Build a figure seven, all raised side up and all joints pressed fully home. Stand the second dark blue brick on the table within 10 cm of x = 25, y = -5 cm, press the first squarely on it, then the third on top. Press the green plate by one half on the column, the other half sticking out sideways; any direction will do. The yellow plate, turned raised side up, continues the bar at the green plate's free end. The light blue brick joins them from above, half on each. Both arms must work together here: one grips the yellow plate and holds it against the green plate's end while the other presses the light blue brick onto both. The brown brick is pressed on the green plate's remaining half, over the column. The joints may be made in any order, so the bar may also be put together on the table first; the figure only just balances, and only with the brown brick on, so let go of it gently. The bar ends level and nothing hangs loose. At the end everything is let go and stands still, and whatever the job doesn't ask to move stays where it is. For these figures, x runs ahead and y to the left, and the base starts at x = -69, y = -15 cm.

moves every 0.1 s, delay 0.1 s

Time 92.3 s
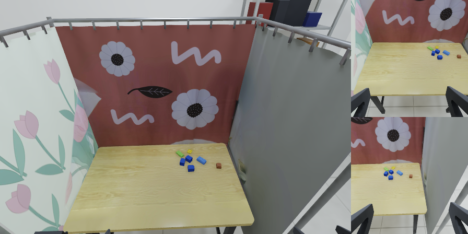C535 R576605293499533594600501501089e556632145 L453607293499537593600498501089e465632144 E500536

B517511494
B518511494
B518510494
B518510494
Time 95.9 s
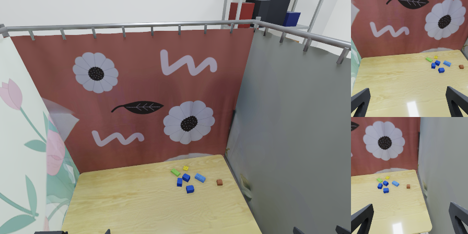C536 R573604290498533594600501502089e554631142 L451606289499537593600498502089e464631140 E500536

B518511494
B518511494
B518511493
B517511493
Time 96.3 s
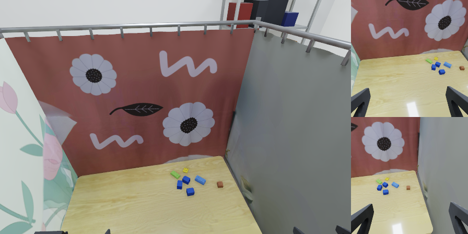C536 R575605293498533594600501502089e556632145 L452607292499537593600498502089e465632143 E500536

B517511493
B517511494
B517510494
B517510494
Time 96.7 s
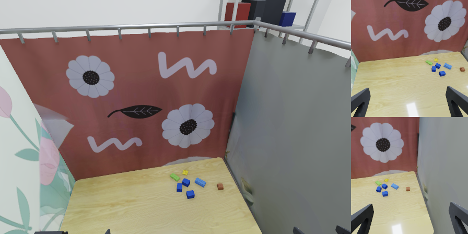C535 R574602293499533594600501501089e554629145 L451605293499537593600498501089e463629144 E500536

B517510494
B517511493
B517511493
B517511494
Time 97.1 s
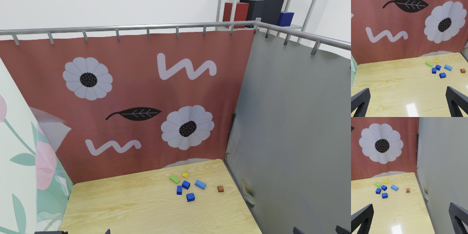C536 R574600288499533594600501501089e554627140 L451602288499537593600498502089e463627139 E500536

B518511494
B518511494
B518511494
B517511493
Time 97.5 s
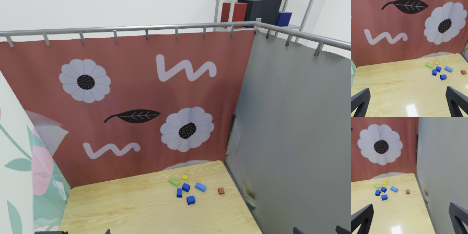C536 R577605289499533594600501501089e557632141 L454608289499537593600498502089e466632140 E500536

B517511493
B517510494
B517510494
B517510494
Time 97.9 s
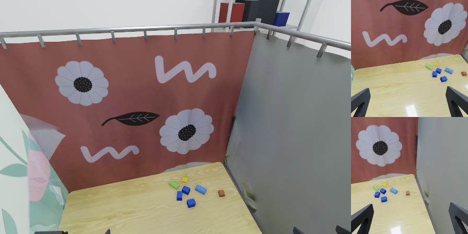C536 R578606291498533594600501502089e559633142 L455608289498537593600498503089e468633140 E500536

B517511493
B517511493
B517511494
B517511494
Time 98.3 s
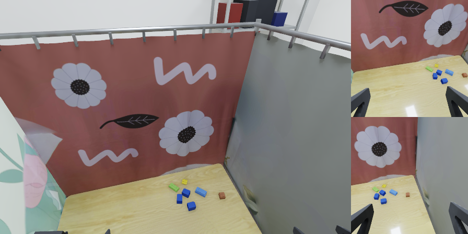C536 R578605290499533594600501501089e558632142 L455607290500537593600498501089e467632141 E500536

B517511494
B517511494
B517511494
B517511493
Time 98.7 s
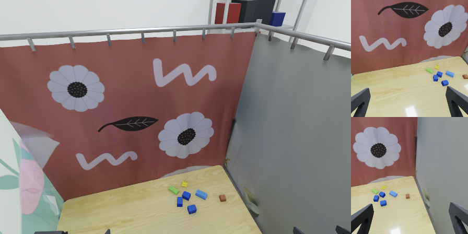C536 R574604290499533594600501501089e554631142 L451607290500537593600498501089e463631141 E500536

B517510493
B517510493
B517510494
B517511494
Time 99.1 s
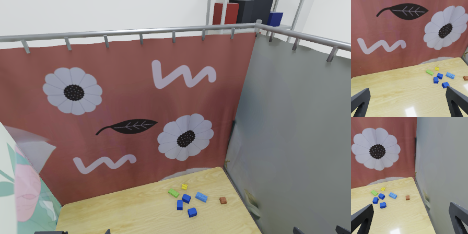C536 R577604288499533594600501501089e557631139 L454607287499537593600498501089e466632138 E500536

B517511494
B517511494
B517511493
B517511493
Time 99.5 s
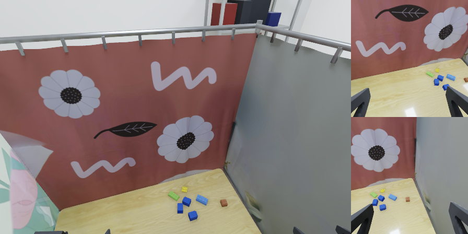C536 R573605291498533594600501502089e554632143 L450607290499537593600498502089e463632141 E500536

B517511494
B517511494
B517511494
B517511493
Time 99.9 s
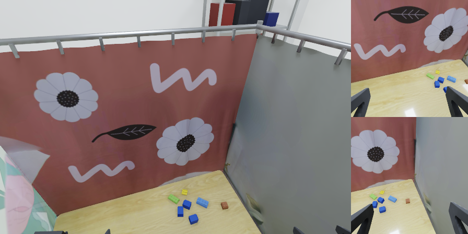C537 R572604294499533594600501501089e552631146 L449606294500537593600498501089e461631145 E500536

B517511493
B517511493
B517511494
B517510494
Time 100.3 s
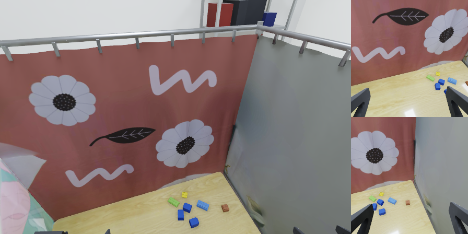C536 R575601292498533594600501502089e556628144 L452604291499537593600498502089e465628142 E500536

B517510494
B517510494
B517511494
B517511493
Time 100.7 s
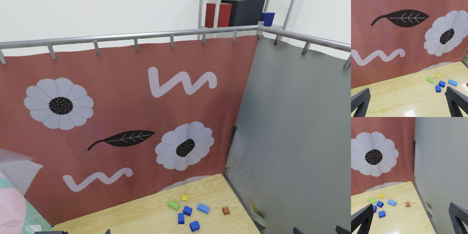C536 R573602292499533594600501501089e553629143 L450604292499537593600498501089e462629143 E500536

B517511493
B513509495
B509506498
B505504499
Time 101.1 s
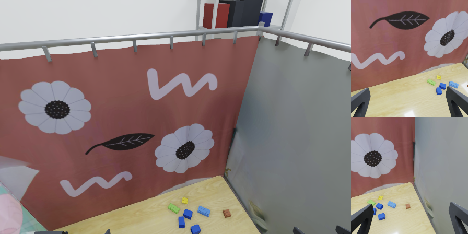C536 R575603286498533594600501502089e557630137 L452605284498537593600498502089e466630135 E500536

hold
hold
hold
E500624
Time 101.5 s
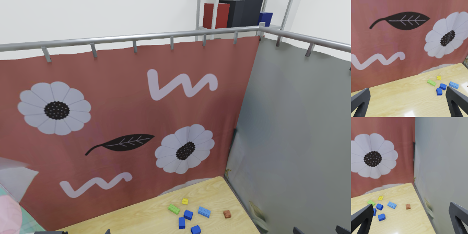C536 R575603285498533594600501502089e557630137 L453605284498537593600498503089e466630135 E500539

E500624
E500577
E500516
hold
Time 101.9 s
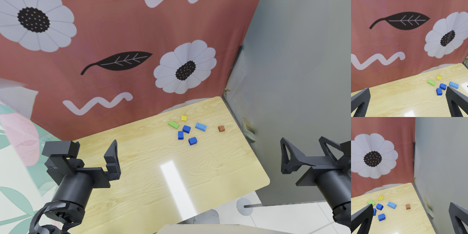C561 R572596288499533594600501501089e552623140 L449599288499537593600498501089e461623139 E500561

hold
R499507506499500500462 L506506505499501500462
R499516512498499500463 L511514510498503500462
R499525518497498499477e525513513 L516522516498505499477
